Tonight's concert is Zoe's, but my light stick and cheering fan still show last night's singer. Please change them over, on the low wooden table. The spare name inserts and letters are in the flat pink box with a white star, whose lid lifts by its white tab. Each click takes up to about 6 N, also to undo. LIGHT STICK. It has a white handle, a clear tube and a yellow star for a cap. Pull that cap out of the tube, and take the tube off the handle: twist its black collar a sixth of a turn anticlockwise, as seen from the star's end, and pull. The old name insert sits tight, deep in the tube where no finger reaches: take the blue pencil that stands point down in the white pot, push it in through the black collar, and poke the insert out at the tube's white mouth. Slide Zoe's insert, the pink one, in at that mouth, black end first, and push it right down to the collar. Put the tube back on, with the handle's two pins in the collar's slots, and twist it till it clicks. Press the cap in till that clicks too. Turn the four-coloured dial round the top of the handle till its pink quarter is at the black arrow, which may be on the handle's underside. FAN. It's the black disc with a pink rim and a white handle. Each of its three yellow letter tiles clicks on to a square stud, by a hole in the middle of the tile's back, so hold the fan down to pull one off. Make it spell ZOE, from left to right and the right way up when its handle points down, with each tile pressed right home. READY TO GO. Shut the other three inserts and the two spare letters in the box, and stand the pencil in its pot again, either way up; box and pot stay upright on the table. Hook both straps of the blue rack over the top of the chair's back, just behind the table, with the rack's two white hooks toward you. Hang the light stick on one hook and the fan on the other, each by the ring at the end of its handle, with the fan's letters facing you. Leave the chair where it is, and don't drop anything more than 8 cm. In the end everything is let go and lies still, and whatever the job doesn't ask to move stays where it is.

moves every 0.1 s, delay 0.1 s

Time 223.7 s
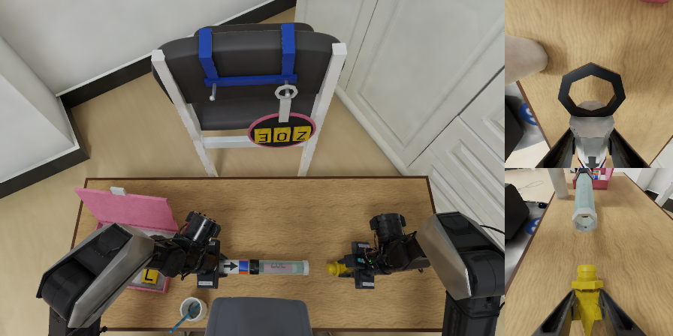C566 R550734280449586499502502600027 L479726280541591503501496600032

R477484502503497497490
R485494498
R489499497499500498490
R490500498499500497490
R491499498
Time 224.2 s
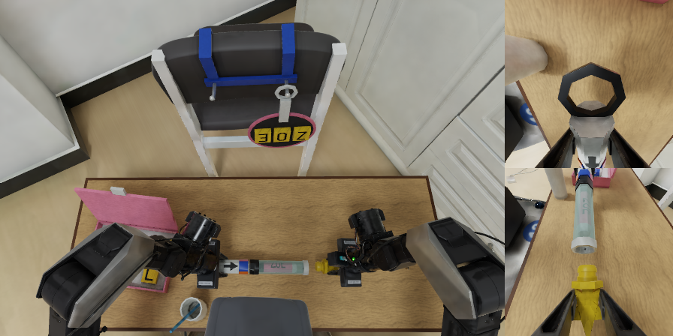C566 R543729280455590500500500600027 L479726280541591503501496600032

R494499499
R498500499
hold
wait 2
R496503496
R493504494499500502490
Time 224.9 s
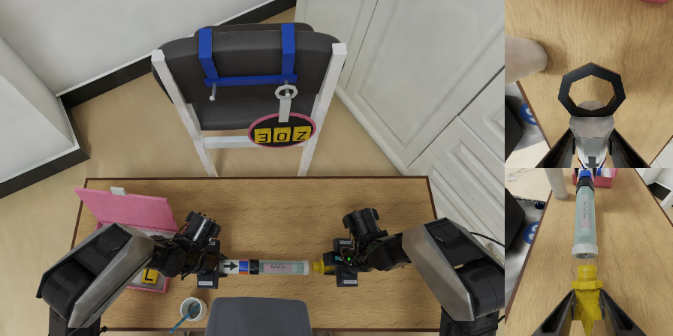C566 R541729281456590500500500600027 L479726280541591503501496600032

R490503496
R490502498
R487501499
R485500499
R484500497
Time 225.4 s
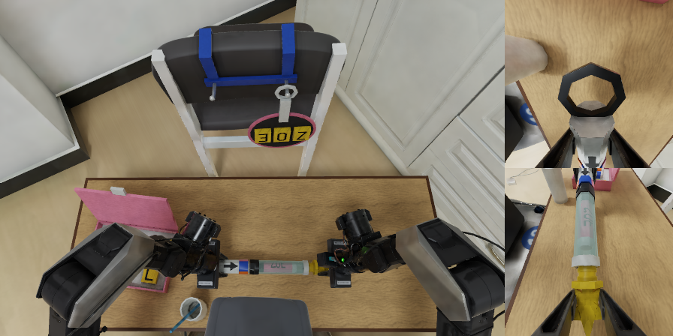C566 R537729280455589499500501600027 L478726280541591503501496600032

R485500497
R485499497
R489500497
R491500498
R489500498
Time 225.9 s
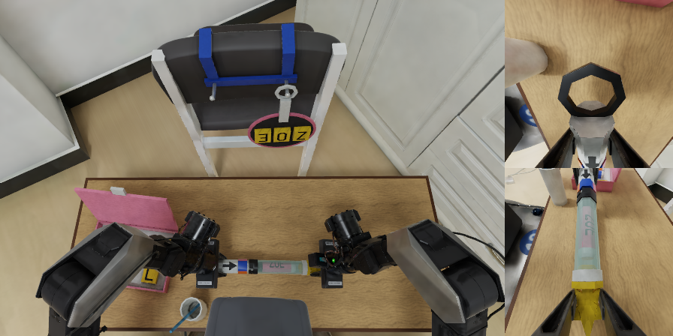C566 R532729280456590499501501600027 L478726280540591503500496600032

R487499499500499501490 L502499500
R485498499 L503498500
R485497499 L504498500
R487497499500499503490 L505498500
R488497500500499503490 L506497501
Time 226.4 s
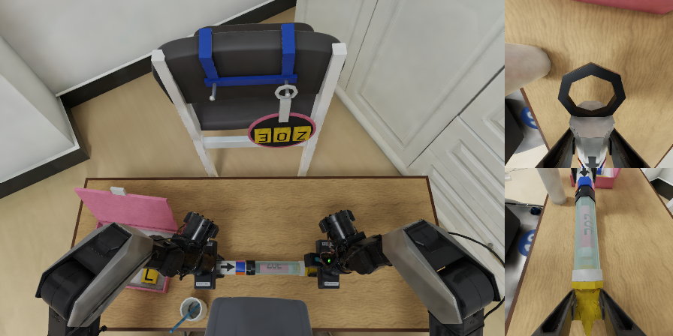C566 R531729279459591499502502600027 L476727280539592502500497600032

R488497500501498504490 L506497501
R488497500501498504490 L506497501
R489497500501498504490 L507497501
R489497500501498504490 L507497501
R489497500501498504490 L507497501
R489497500501498504490 L507497501
R492499501501498503490 L507497502
R495501502501498502490 L507497502
R495500502501498502530 L507497501
R495500501501499503530 L507497501
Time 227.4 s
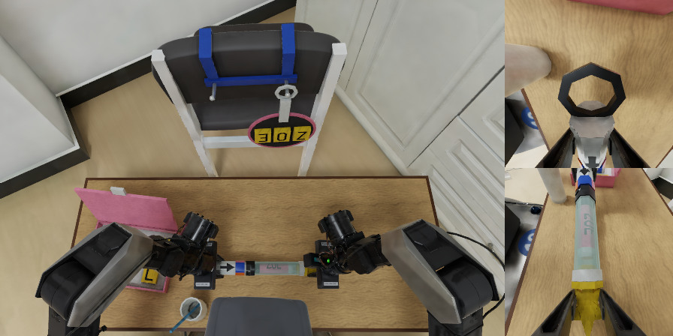C566 R531730279459591499501502600031 L476727280539592502500498600032

R496485502501499504521 L504498501
R497469501501499504500 L503498503
R498459504503499505500 L503498503
R485470503503499503500 L497500500
R471485497500498502500 L497501500
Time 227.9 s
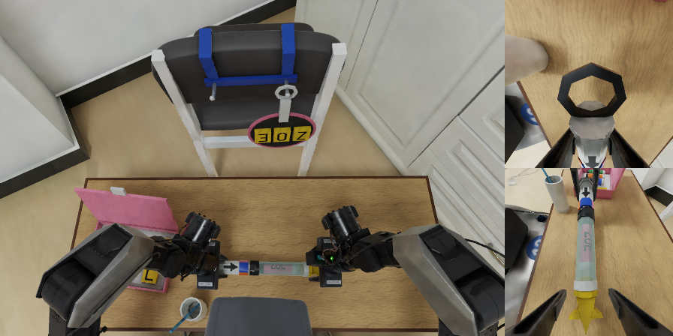C566 R529719280456590500501500600055 L479726280542591503501497600032

R475496494499497501500 L498500501
R473499493498497501500 L498503502498499499490
R469499494 L498505503496499496490
R461497496500499502500 L498505502497500497490
R460497494499498502500 L497504500
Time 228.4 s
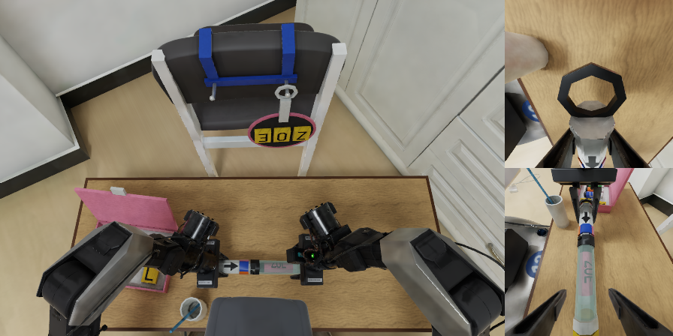C566 R517716280454589500500501600055 L479726280544590501500499600032

R460497494499498502500 L499503498
R462498494 L500502499
R475501493 L500502499
R478501494499498501500 L500502499
R480500496
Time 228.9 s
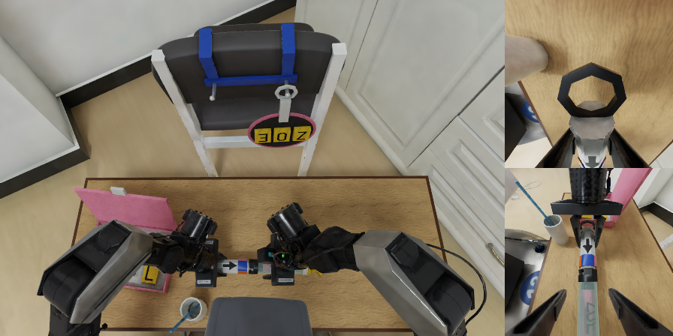C566 R502714280452587499499501600055 L478727280544590500500500600032

R479499498
R483500497500499501500
R487504498
R490506499
R491507500500501500500
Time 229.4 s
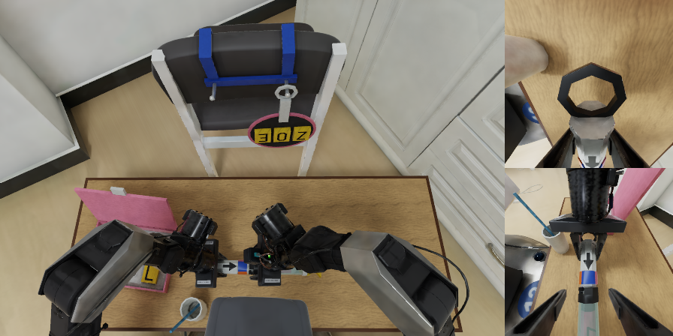C566 R494713280450587499499501600055 L478727280544590500500500600032

R492507500
R493506500
R492506500500500501500
R494506500
R497505499
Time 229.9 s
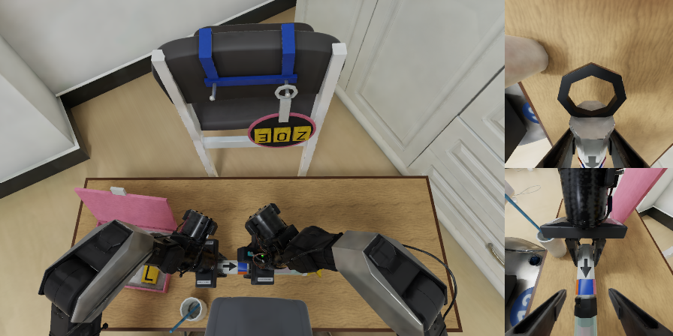C566 R491714280449586500500500600055 L478727280544590500500500600032

R499504499
R500503499
R499502499
R500502499
hold
hold
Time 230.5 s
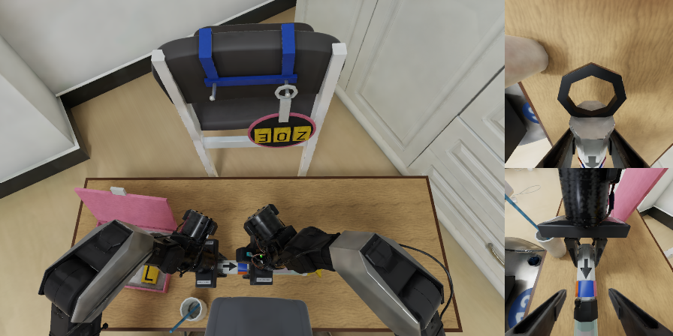C566 R490715280449586500500500600055 L478727280544590500500500600032

hold
R500509498
R499518497
R499522495499499500500
R498521495498499501500
R498515497
R500511499
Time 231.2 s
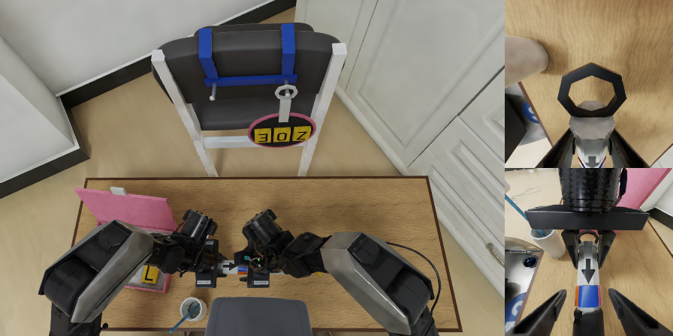C566 R488721279447585500500500600055 L478727280544590500500500600032

R498511501
R496514502501500501500
R498511502
R501505501
R502501501500500500464
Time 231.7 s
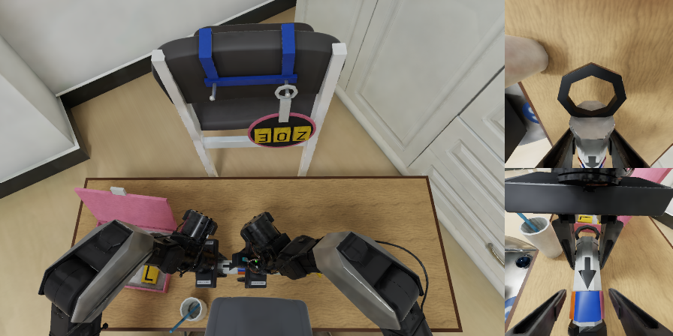C566 R486726280446584501500499600055 L478727280544590500500500600032

R501499501500500500464
R501499500500500500478
R501499501500500500486
R501499501500500500486
R501499501500500500486
R500498498507500500490 L499503499492499500490
R500496496513500501490 L498506498484498500490
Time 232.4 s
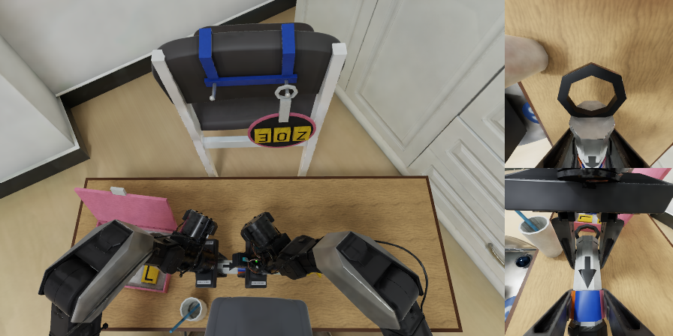C566 R487726280446584502500498600035 L478727280544590498500501600032

R500497495517500500490 L497507497480499500490
R499498495518500500490 L496507497480499501490
R498501495518499500490 L495507497480499502490
R499503494517499500490 L495507495480499502490
R499504493517499500490 L495507495480499502490
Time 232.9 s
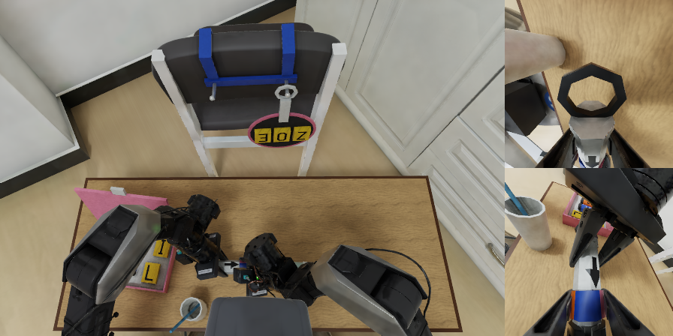C566 R488726281448580530501465594035 L479728279545584469500534594032

R499505493517499500490 L495508494479499502490
R499506493517499500490 L495509494478500502490
R499508492517499499490 L495509493478500502490
R499505494518499499490 L495505494479500501490
R498501496518499500490 L496501495479500501490
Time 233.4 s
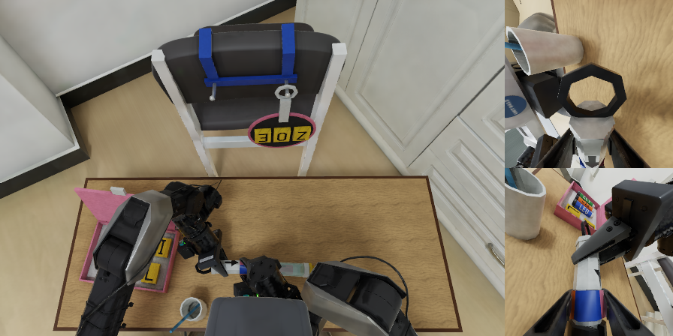C566 R488726281449566555502437577035 L479728278545569444499563578032

R498499498511499500490 L496499496487500501490
R499499498504500500490 L497498497495500501490
R499498499 L496496497
R498497499 L496496498
R498498499 L497497498
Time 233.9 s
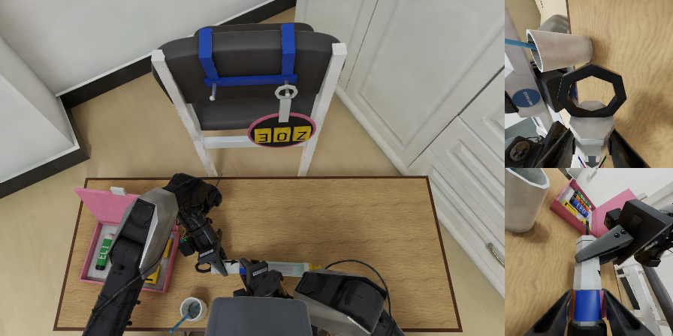C566 R488726281449560562502429570035 L479727278545564438499570571032

R499498499 L497497497
R499499499 L497497497
R499498499 L496497498
R499499499 L497498498
L498499498
L498500499
L499499499
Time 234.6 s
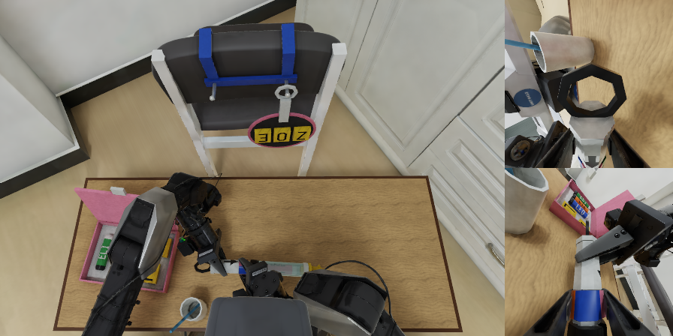C566 R487725281449559562502429570035 L479727278545564438499570571032

R500501499500499500522
R500501499500499500522
R501501500500500500516
hold
hold
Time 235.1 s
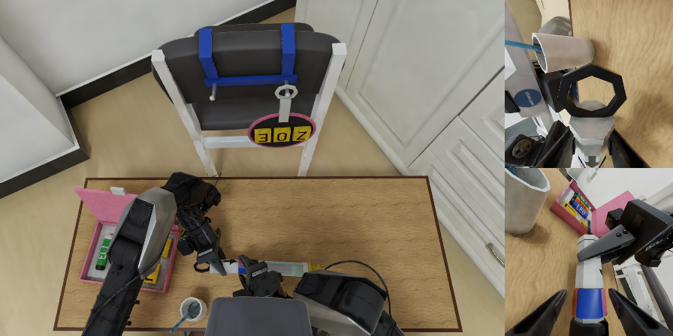C566 R487725281448559562502429570055 L478726278545564438499570571032

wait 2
R505487494500500502500
R511475488501500503500
R509475490
R514476492499505503524
R523479491497508503524
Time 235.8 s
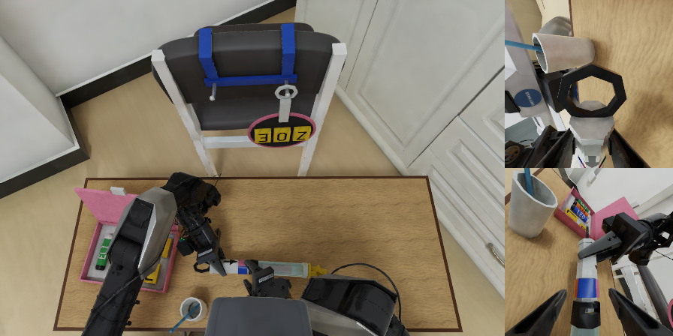C566 R491720277448559562503429570061 L478726278545564437498570571032

R529480493495512504513
R532483499493516505500
R529485501494515505500 L501486503504502498490
R527486502495514504500 L502471506507504497490
R522488502495511504500 L503466508509504497490
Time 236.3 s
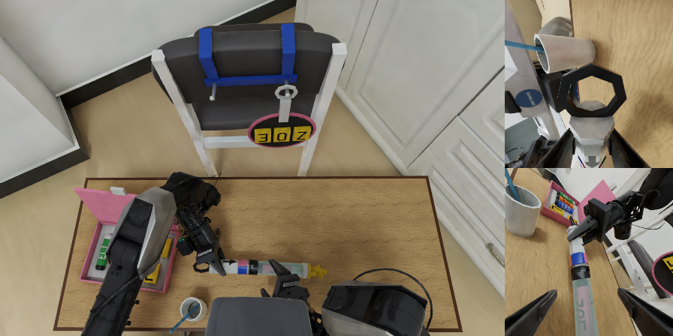C566 R506714274459563566527439575079 L478723278544565438500569572032

R524487502495513505500 L504477509512507496490
R529486503494516506500 L503490510516511495490
R533486503493517505500 L503496513518512495490
R534485504493518506500 L504495514518511495490
R534483504493519506500 L504492515518512496490
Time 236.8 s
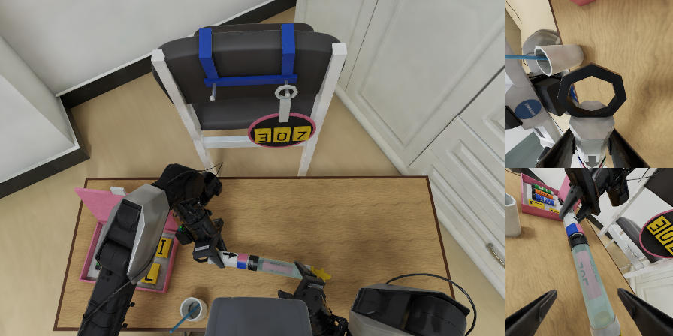C566 R518711273469568566548451573079 L479717283541574447516552584032

R534483504493518506500 L505491516518512496490
R532482505494518507500 L506489518519512496490
R532483505494519507500 L506488520519512496490
R533484504493519507500 L505487520519512497490
R534484505493518506500 L506487521520512497490
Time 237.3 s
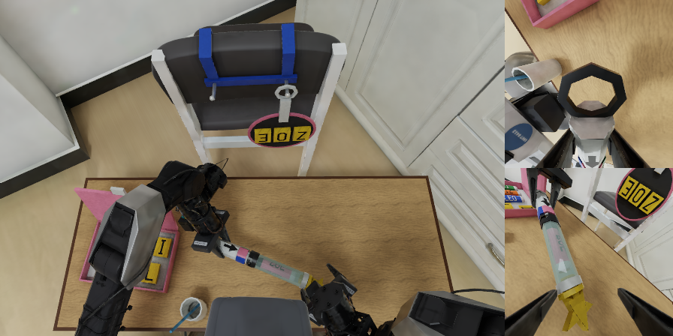C566 R533707271482577562572468561079 L479715289535585460537527589032

R534484506494519506500 L506486521520512497490
R535484505494519507500 L505486519518512498490
R535485504494519506500 L504487519518512499490
R536485505494520506500 L505488519518512499490
R535486505494520506500 L506486520519511499490
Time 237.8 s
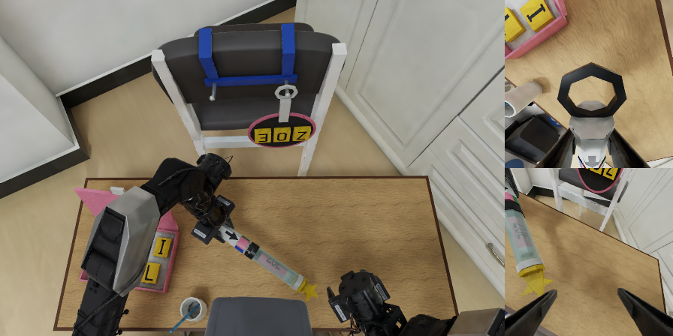C566 R549703270492584553590483540079 L481710298532593480556499583032

R537486504493520505500 L505486519519512499490
R537487503493520505500 L505486520519512499490
R536488503493520505500 L504486520518511499490
R535490501492520505500 L505485520518511500490
R535490500492520505500 L505485521519511500490
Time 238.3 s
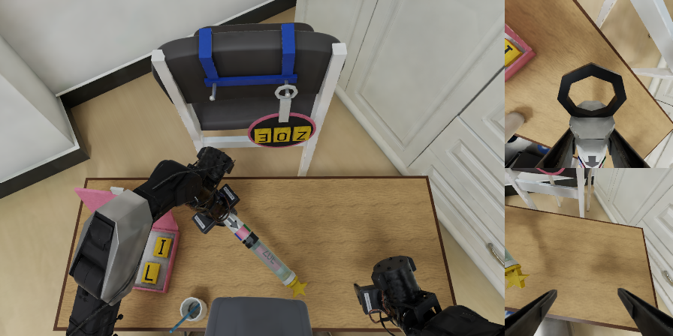C566 R564699268497592540599497514079 L482705307531595501572476565032

R524493502496513502500 L506482521519511500490
R513495504500506500500 L505478521519510501490
R504498502 L504473521520509503490
R502499501 L503470521520508504490
R501499501 L503467520520508505490
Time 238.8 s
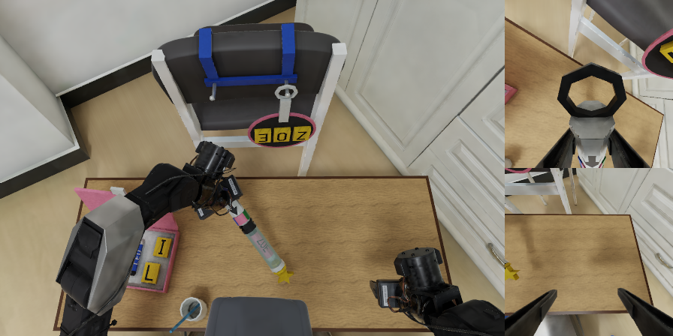C566 R571698268499594534600501500079 L483696317529592525585463537032

L502467520520508506490
L502467520520507506490
L502467520520507505490
L501467519520507505490
L500466519520506506490
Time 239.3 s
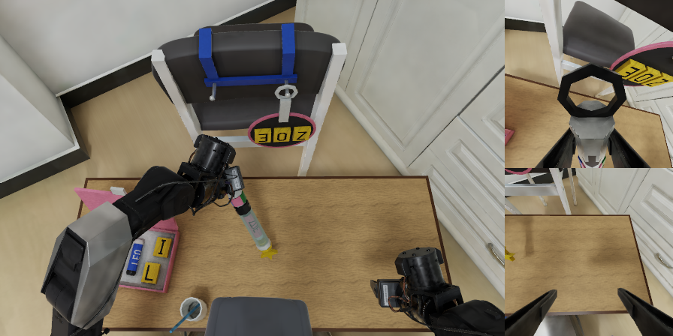C566 R571698268499594535600501500079 L484685324525585546592465514032

L499465519520505506490
L499464519521505506490
L498463517521505507490
L497463516521504507490
L496461515520503507490
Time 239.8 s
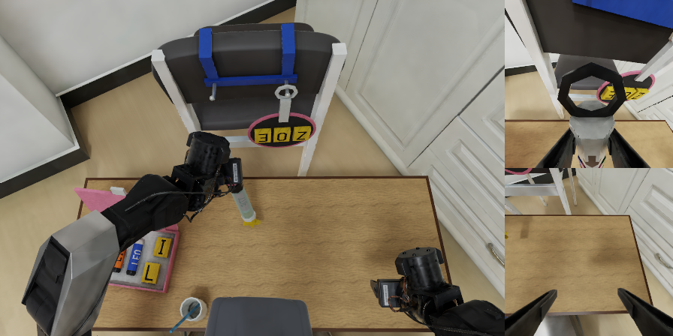C566 R571697268499594535600501500079 L483671332522568570597479491032

L494461513520501508490
L492464515518499508490
L491469515515498507490
L491474515512498505490
L493480511509498503490
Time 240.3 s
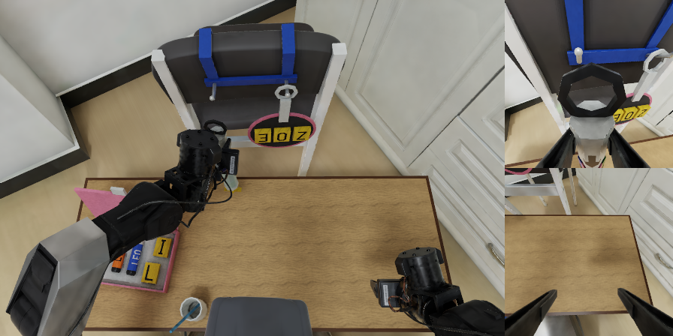C566 R571697268499594535600501500079 L480660337516554583599495484032

L495485513506498501490
L496489514504497500490
L496491515504498500490
L498490515504498500490
L497489515504498499490
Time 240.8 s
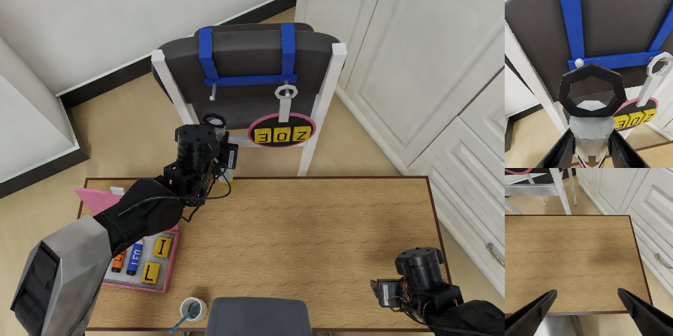C566 R571697268499594535600501500079 L479659341514552584599500484032

L498489514504498499490
L498490514504498500490
L498490511504498499490
L498490508504498499490
L498490507504498499490
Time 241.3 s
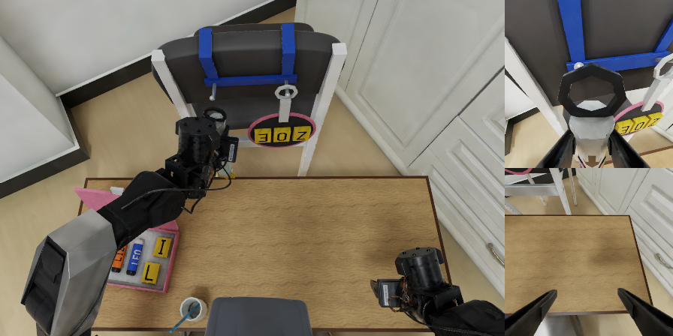C566 R571697268499594535600501500079 L479659344514551585599501484032

L498489506504498499490
L498488506504498498490
L498488506504498498490
L498490505503498499490
L498493503
L499497502
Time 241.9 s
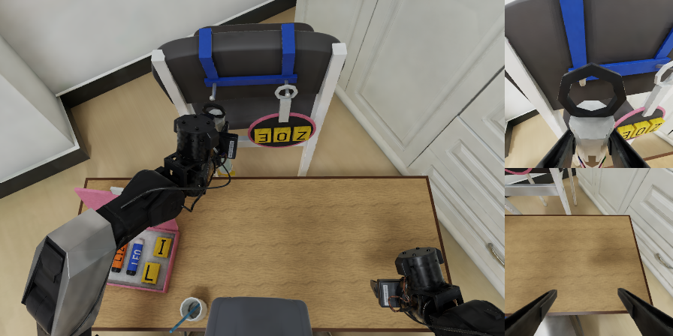C566 R571697268499594535600501500079 L479656345513549586599500485032

hold
hold
hold
hold
hold
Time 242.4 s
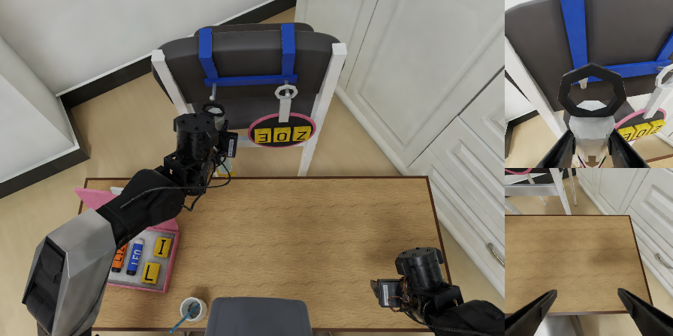C566 R571697268499594535600501500079 L479656346513548587599500485032

hold
hold
hold
hold
hold
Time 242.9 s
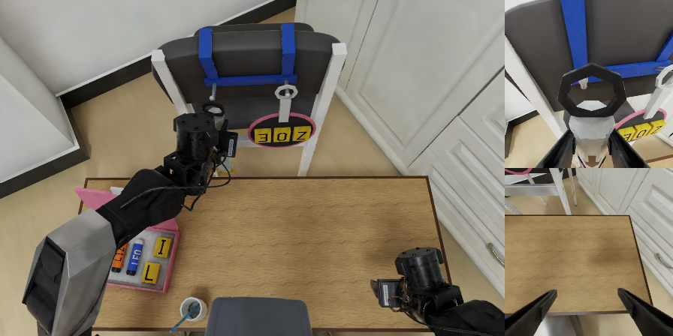C566 R571697268499594535600501500079 L479656346513548587599500485032

hold
hold
hold
hold
hold
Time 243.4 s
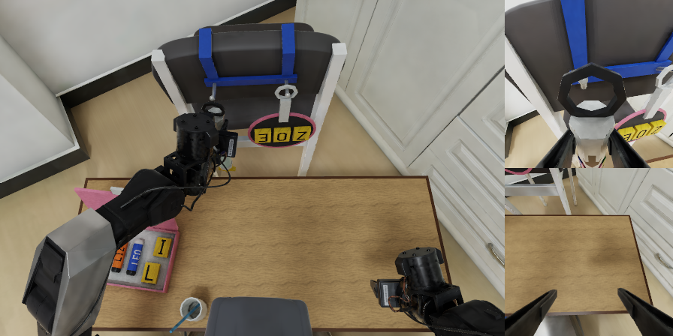C566 R571697268499594535600501500079 L479656346513548587599500485032

hold
hold
hold
hold
hold
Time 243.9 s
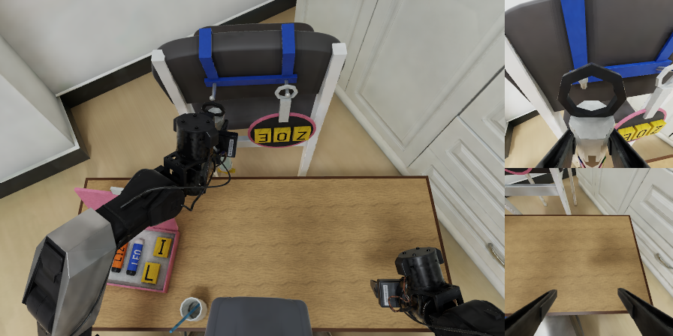C566 R571697268499594535600501500079 L479656346513548587599500485032

hold
hold
hold
hold
hold
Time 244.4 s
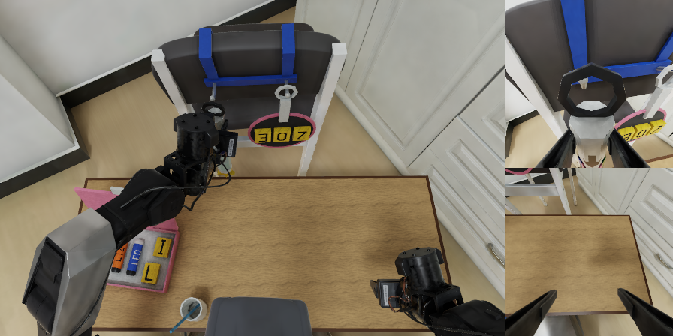C566 R571697268499594535600501500079 L479656346513548587599500485032

hold
hold
hold
L499503504
L498506509499499500490
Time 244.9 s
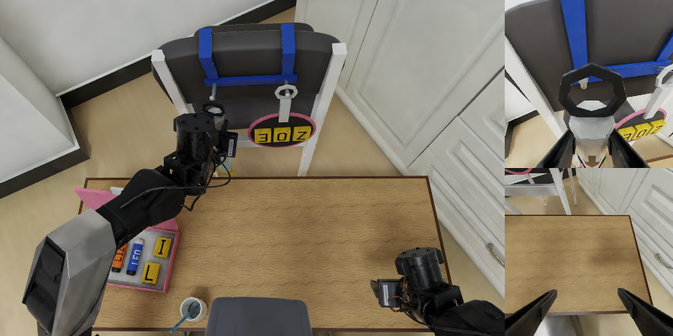C566 R571697268499594535600501500079 L479656346513548587599500485032

L497507512499498500490
L498506512
L499505511
L500504510
L501506510
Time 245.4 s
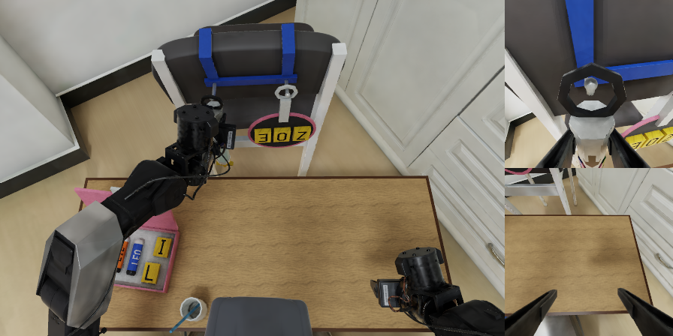C566 R571697268499594535600501500079 L477657351511549587599501487032

L501508509
L501509509
L501509509
L501507510
L500507509
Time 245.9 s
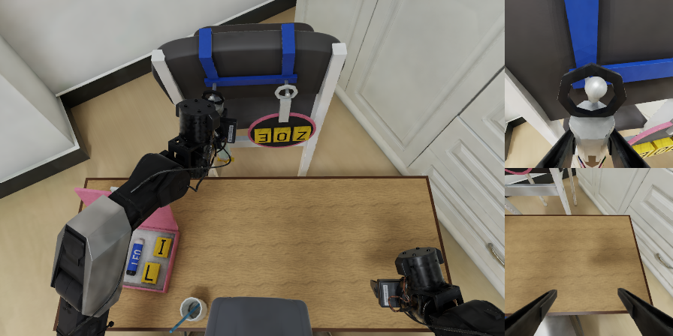C566 R571697268499594535600501500079 L478660356511549587599500488032

L500505506
L500505504
L501503504501501499490
L501505503
L501507501
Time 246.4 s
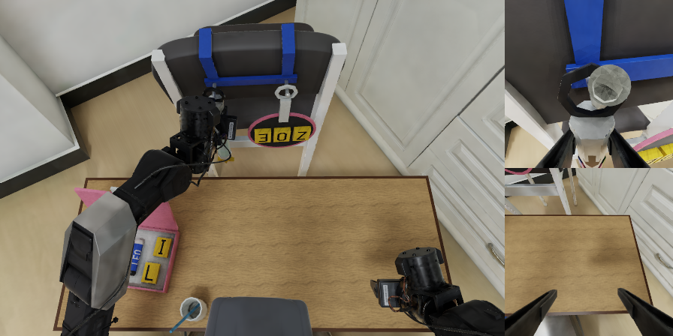C566 R571697268499594535600501500079 L478661359511548587599500487032

L501509499
L501508498
L501504499
L501504498
L501504498
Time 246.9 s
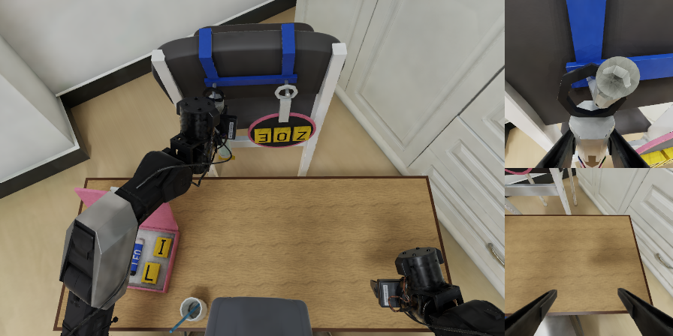C566 R571697268499594535600501500079 L478662359511547588599499488032

L501503498
hold
hold
hold
hold
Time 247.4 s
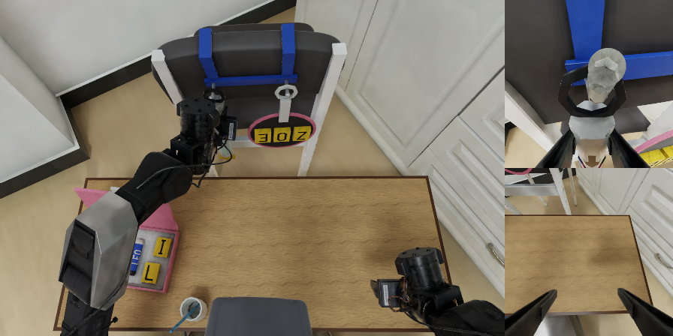C566 R571697268499594535600501500079 L478663359512547587599499487032

hold
hold
hold
hold
hold
